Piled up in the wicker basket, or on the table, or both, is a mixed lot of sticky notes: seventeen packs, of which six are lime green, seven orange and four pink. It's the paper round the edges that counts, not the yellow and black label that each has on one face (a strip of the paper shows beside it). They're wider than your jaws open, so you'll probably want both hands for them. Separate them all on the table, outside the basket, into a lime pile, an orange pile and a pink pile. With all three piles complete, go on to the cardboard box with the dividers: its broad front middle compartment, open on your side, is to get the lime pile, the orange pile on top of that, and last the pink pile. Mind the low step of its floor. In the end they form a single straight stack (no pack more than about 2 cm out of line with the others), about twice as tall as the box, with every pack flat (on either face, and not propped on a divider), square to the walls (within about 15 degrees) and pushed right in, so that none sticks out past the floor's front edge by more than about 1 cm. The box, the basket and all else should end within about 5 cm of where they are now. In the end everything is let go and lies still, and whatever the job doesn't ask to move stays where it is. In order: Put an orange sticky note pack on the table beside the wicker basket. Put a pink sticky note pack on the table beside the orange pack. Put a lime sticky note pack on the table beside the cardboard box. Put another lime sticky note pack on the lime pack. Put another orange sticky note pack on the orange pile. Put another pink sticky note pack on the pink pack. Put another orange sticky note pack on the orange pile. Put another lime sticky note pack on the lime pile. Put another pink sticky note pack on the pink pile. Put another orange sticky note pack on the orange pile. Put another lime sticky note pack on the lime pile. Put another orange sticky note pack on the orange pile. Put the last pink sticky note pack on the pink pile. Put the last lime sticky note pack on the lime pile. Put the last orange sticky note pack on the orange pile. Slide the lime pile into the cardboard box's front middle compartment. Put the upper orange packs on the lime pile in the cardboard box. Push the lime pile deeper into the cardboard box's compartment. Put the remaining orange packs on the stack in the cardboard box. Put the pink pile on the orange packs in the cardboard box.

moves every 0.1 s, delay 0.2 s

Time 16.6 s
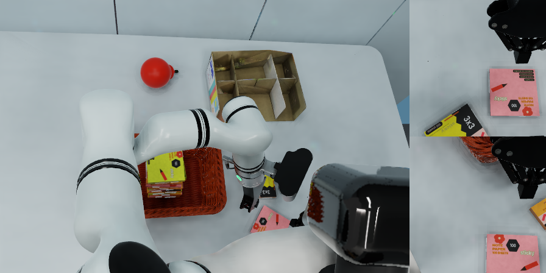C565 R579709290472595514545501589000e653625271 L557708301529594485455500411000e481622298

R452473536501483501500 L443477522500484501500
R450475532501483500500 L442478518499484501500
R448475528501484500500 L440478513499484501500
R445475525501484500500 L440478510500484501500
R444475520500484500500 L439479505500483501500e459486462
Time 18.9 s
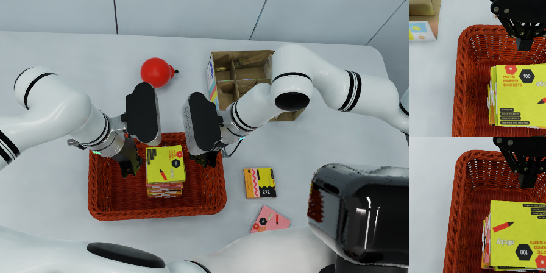C565 R520690319468595499485496599000e599612314 L493690315531595510515506401000e435607264

R498506497507502501500 L502507500510503502500
R497511497505501501500 L503511499506502501500
R496515497 L504515499
R494509497 L505510501
R493503498e493495502 L507503502e504509499
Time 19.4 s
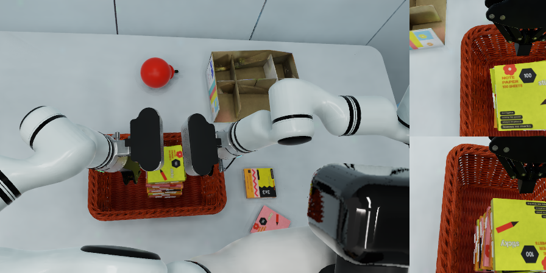C565 R519694318467594511488485598000e599615313 L494694315529593522511520403000e434610256

R492499499e493491504 L507499502e503507500
R493497500 L508497502
R492494500501500502500 L509494501502501498500
R492492498500499503500 L510491501502501497500
R490483497500499504500 L510484501501501496500
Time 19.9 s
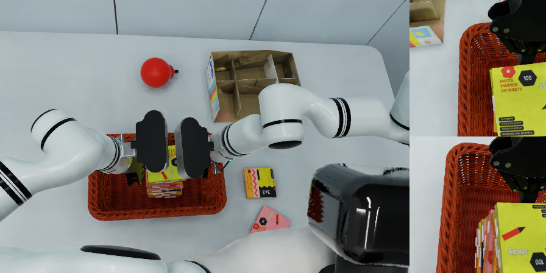C565 R517696318468594511489485598000e596614313 L495696315528594522511520403000e436614256

R490476498500500504500 L511477502501501496500
R490482498500499503500 L510484501501501497500
R490491497500499503500e499492503 L510492501501502498500
R490495497500499504500 L510495500501502498500
R490494497500499504500 L510496500501501497500
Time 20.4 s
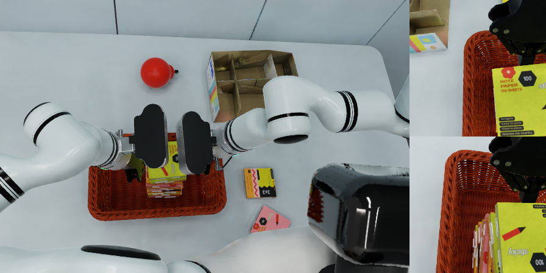C565 R517691318468594511489485598000e596612314 L495691315529593522512520403000e435611256

R490494497500499503500 L510496500501501497500
R490495497500499503500 L510496500501501497500
R490495497500499503500 L510496501501501497500
R490495497500500504500 L510496501501501497500
R490495497500500504500 L510496501501501497500
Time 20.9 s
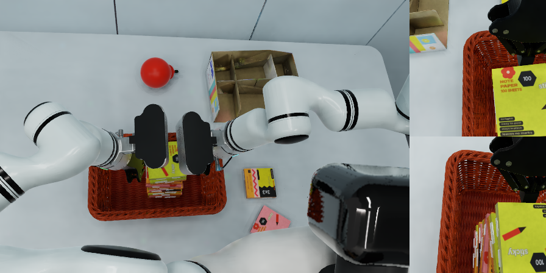C565 R517691318468594511489485598000e597611315 L495691315529593522511520403000e435611257

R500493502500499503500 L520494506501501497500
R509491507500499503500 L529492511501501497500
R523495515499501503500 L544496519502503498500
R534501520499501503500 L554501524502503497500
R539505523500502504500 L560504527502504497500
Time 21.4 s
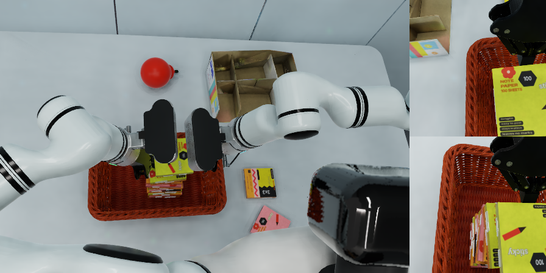C565 R522691320468594511488485598000e602610315 L500691318528593522512519403000e438613263

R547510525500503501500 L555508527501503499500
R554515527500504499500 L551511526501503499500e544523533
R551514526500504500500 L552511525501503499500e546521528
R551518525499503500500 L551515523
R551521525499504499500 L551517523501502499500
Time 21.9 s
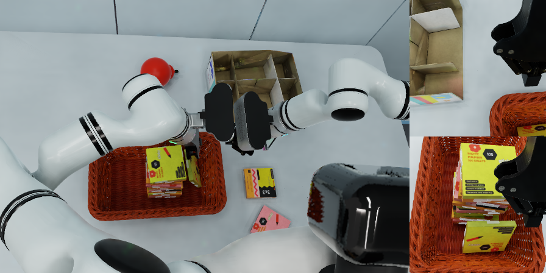C565 R543694331464593511489484598000e624610313 L527695331531592522509520402000e456623282

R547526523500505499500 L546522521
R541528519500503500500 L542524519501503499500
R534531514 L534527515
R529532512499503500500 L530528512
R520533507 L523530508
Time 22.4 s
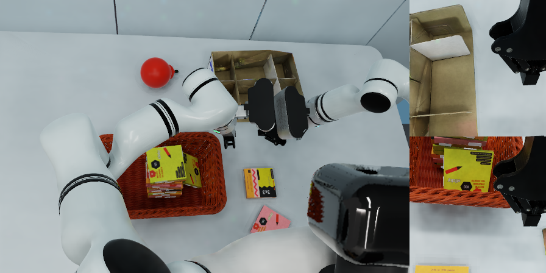C565 R565706343465593512491484598000e637612306 L548707342532592522507520402000e477628292

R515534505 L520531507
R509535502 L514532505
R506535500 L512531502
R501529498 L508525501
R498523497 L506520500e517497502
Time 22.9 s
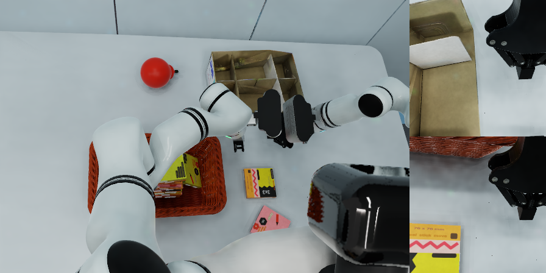C565 R575723348465593513492483598000e636620302 L557724346532592522506521402000e492630292

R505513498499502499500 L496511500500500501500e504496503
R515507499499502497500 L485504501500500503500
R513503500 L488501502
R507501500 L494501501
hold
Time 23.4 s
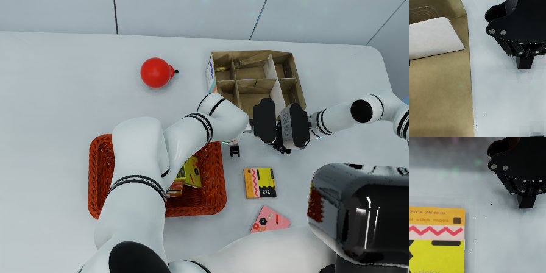C565 R578731348467593512494485599000e632624301 L555732346530593521506520402000e497630293

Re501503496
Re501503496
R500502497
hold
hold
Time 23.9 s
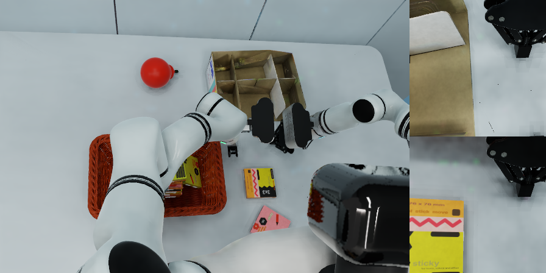C565 R579732348468594512494485599000e632625300 L554732346530593521506520402000e496630293

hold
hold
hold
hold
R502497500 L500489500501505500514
